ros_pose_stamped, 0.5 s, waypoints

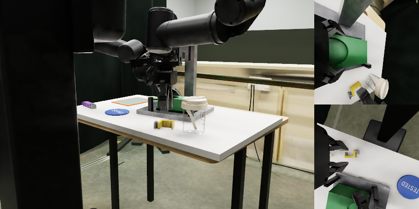R 150 -134 76, -1 -2 -100, 93 38 -2, 40. L 313 -45 50, 9 -70 -71, -99 -16 3, 92. Camera -553 -718 276, 73 65 -21, 67 -75 0
right_pose: {position: {x: 0.1502, y: -0.1338, z: 0.0756}, orientation: {x: 0.558, y: 0.830, z: -0.012, w: 0.000}}
right_gripper: {position: 0.0396}
left_pose: {position: {x: 0.3127, y: -0.0445, z: 0.0501}, orientation: {x: 0.708, y: -0.594, z: 0.281, w: 0.257}}
left_gripper: {position: 0.0921}

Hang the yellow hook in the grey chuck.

right_pose: {position: {x: 0.1535, y: -0.1390, z: 0.0494}, orientation: {x: 0.552, y: 0.834, z: -0.003, w: -0.003}}
right_gripper: {position: 0.0382}
left_pose: {position: {x: 0.3194, y: -0.0411, z: 0.0564}, orientation: {x: 0.711, y: -0.593, z: 0.287, w: 0.247}}
left_gripper: {position: 0.0775}
